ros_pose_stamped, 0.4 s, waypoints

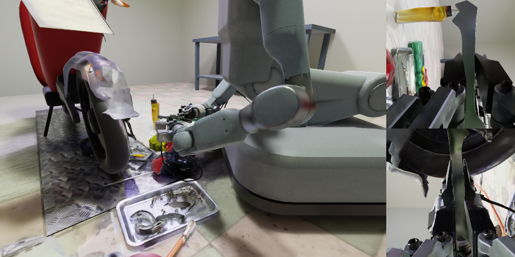R 273 -148 230, 63 78 3, 6 -1 -100, 10. L 311 -146 232, 33 -95 2, -5 1 100, 11. Camera 196 767 497, -1 -94 -33, -100 1 0
right_pose: {position: {x: 0.2729, y: -0.1477, z: 0.2300}, orientation: {x: -0.664, y: 0.214, z: -0.256, w: 0.669}}
right_gripper: {position: 0.0101}
left_pose: {position: {x: 0.3110, y: -0.1457, z: 0.2319}, orientation: {x: 0.691, y: 0.100, z: 0.134, w: 0.703}}
left_gripper: {position: 0.0112}

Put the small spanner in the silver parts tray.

right_pose: {position: {x: 0.2728, y: -0.1475, z: 0.2298}, orientation: {x: -0.663, y: 0.214, z: -0.256, w: 0.670}}
right_gripper: {position: 0.0419}
left_pose: {position: {x: 0.3108, y: -0.1454, z: 0.2324}, orientation: {x: 0.693, y: 0.102, z: 0.129, w: 0.702}}
left_gripper: {position: 0.0000}
